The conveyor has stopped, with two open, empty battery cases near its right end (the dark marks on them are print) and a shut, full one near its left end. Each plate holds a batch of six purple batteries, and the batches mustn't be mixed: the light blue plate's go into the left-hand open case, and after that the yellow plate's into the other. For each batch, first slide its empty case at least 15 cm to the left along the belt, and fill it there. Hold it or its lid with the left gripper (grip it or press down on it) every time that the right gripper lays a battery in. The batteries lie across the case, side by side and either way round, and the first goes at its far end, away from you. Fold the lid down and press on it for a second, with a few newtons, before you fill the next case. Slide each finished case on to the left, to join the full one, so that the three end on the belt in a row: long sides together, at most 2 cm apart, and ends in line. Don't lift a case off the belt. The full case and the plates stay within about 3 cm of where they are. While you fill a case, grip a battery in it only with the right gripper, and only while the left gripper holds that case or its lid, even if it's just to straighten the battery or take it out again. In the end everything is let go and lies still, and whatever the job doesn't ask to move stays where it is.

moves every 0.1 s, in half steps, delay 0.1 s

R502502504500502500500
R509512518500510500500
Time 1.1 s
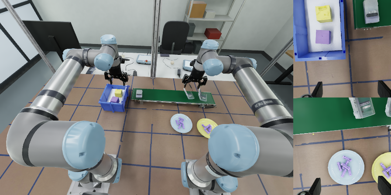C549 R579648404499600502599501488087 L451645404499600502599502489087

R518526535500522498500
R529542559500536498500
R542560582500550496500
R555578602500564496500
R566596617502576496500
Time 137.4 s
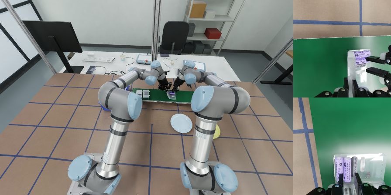C549 R564706452475597501494499400020 L550702447542591497590458495009

R500492500
R500494502
R500496502
hold
hold
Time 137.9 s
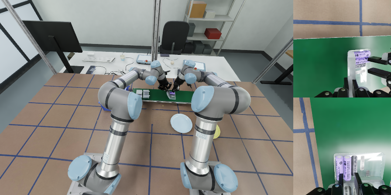C549 R564705452475597501494499400020 L550702447542591497590458495009

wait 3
R510502494500504498500
R537502480500512496500
R580504456498524494500
R629508424496538490500
R671512388493552486500
R703518350491566484500
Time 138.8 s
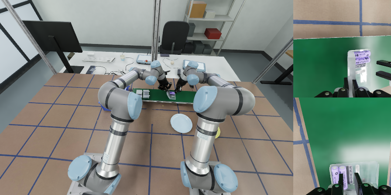C549 R569705449477597502488499401020 L550702447542591497590458495009

R664516372491554486500
R673522344491560484500
R672530318489566484500
R635526348491554486500
R640532319491562486500
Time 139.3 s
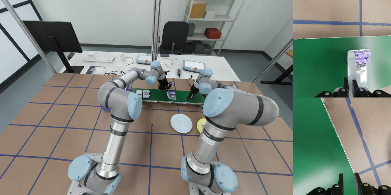C549 R598708426486599504456497410020 L550702447542591497590458495009

R631540298491566484500
R628546274489572482500
R596538317491558486500
R579542316491556486500
R562540329493552488500
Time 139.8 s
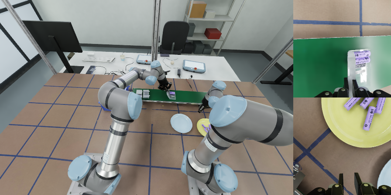C549 R618713398494600502429498430020 L550702447542591497590458495009

R551540343493548488500
R536532372494538490500
R524524413496526494500
R514514447498516496500
R507508472498508498500
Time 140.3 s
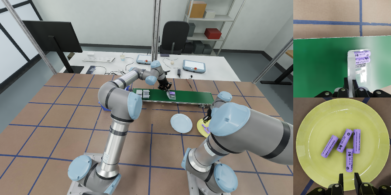C549 R624718377499600500415500447020 L550702447542591497590458495009

R503506484
R502504492
R502502494
R502502496
hold
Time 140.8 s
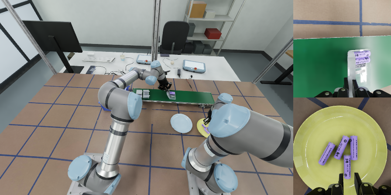C549 R625718374500600500414500449020 L550702447542591497590458495009

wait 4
R500510500
R500522500498500498500
R500532498
R500540496496500498500
R500544496
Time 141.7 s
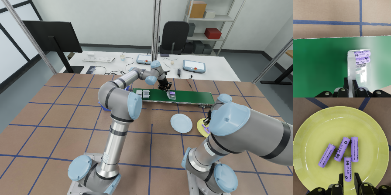C549 R625720374501600499414500449020 L550702447542591497590458495009

R500546496
R500544496
R500542498
R500536498
R500530498
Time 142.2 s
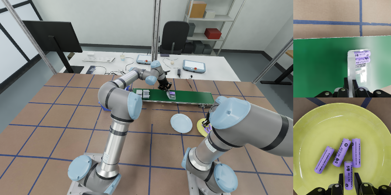C549 R625726374501600498414500449020 L550702447542591497590458495009

R500522498
R500518498
R500512498500500500479
R500510500500500500479
R500506500498500500479
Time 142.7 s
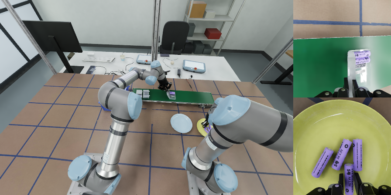C549 R625730374501600498414500449020 L550702447542591497590458495009

R500502500
R498500500498500500486
R498500500500500500486
R498488500500500500486
R498476500
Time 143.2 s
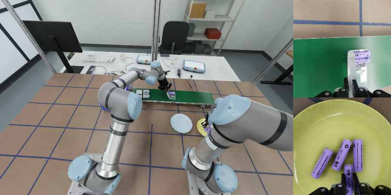C549 R626730374501600497414500449014 L550702447542591497590458495009

R498466500
R500458502
R500454502
R500452502
R500462502
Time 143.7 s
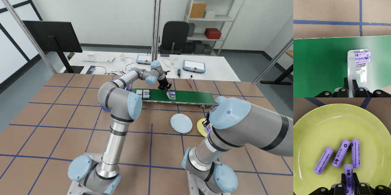C549 R625726373501600497414500449014 L550702447542591497590458495009

R500474502
R500484500
R500492500
R500496500
hold
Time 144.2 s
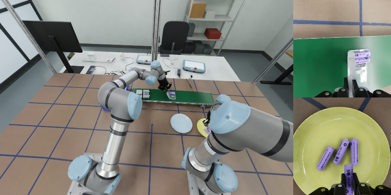C549 R625722373501600497414500449014 L550702447542591497590458495009

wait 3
R497496514500496500490
R486488547502486504490
R471476597504470508490
R445464655507450512490
R412454708509432518490
R374446750511418520490
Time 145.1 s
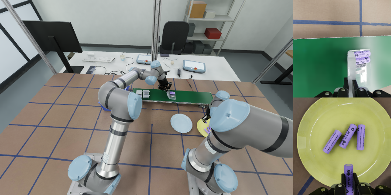C549 R623719383499600499420499440014 L550702447542591497590458495009

R389458703509434518490
R356456715511426520490
R324456718511422522490
R352466671509436516490
R320466677511430518490
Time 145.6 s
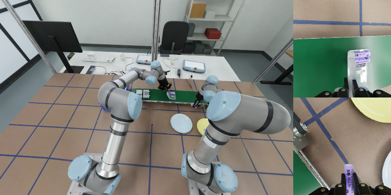C549 R604712417489599502449496414014 L550702447542591497590458495009

R302468667511430518490
R338476628509444516490
R329478618509446516490
R342484597507452514490
R365488576507460512490
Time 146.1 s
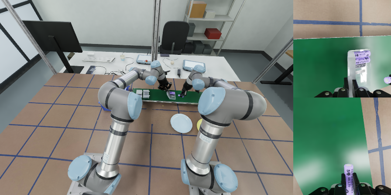C549 R579707440480598503479498402014 L550702447542591497590458495009

R402494553504472508490
R437498531502482504490
R467500516500490502490
R482502507
R490504502
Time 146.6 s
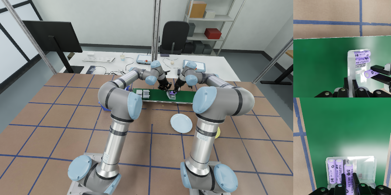C549 R566705448476597502493500400014 L550702447542591497590458495009

R494504500
R496504500
hold
hold
hold
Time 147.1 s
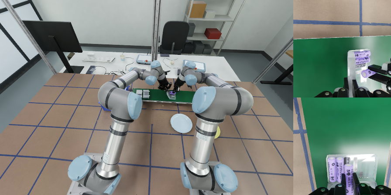C549 R564705448476597501494500400014 L550702447542591497590458495009

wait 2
R502508498
R500516498
R500520500
R500524500
R500524500
R500522500
R500520500
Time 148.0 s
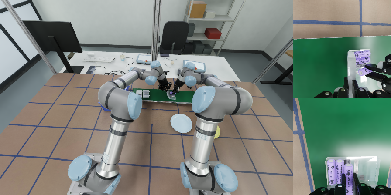C549 R564708448476597501494500400014 L550702447542591497590458495009

R500516498
R500512498
R500508498500502500514
R500504500500502500507
R500502500500500500507
